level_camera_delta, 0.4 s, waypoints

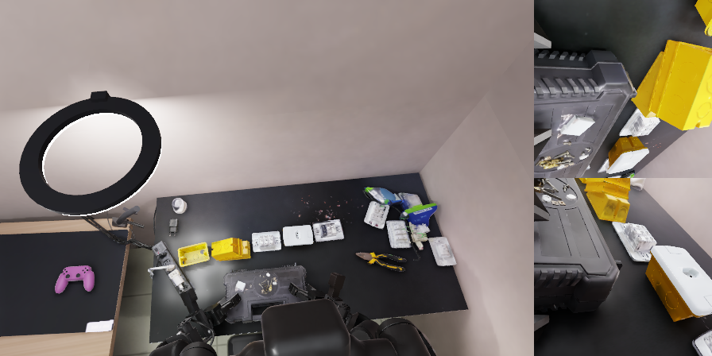R 97 1256 197, -57 58 58, 74 67 5, 83. L -151 1252 154, 55 58 61, 68 -73 8, 74. Camera 1298, -2 89 46, 100 2 0

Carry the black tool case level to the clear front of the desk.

R501502498501498501515 L502505496500502499512
